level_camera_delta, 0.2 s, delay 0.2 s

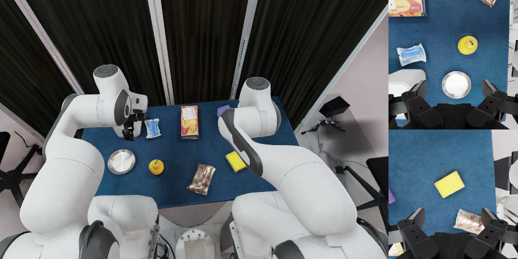R 198 825 467, 3 100 -1, -4 -1 -100, 85. L -252 785 486, 1 100 1, 2 1 -100, 85. Camera 1097, 0 85 53, 100 0 0

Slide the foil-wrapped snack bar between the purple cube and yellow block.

R460541471500507498500
